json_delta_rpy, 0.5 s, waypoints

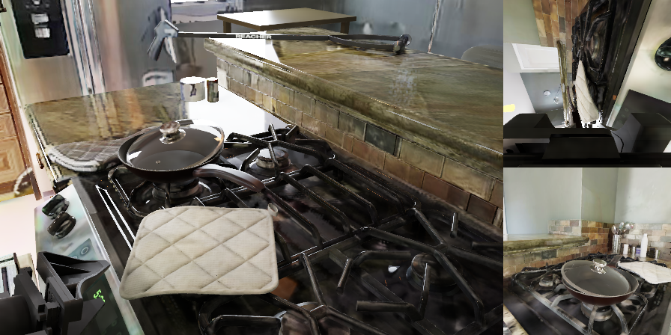R 174 -99 97, 94 16 -31, -29 -9 -95, 47. Camera 136 -523 445, 45 77 -45, 86 -50 0

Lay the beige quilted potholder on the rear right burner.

{"arm": {"position": {"x": -0.3, "y": 9.6, "z": -15.7}, "rotation": {"roll": 3.3, "pitch": -0.1, "yaw": -0.4}, "grip": 0.63}}
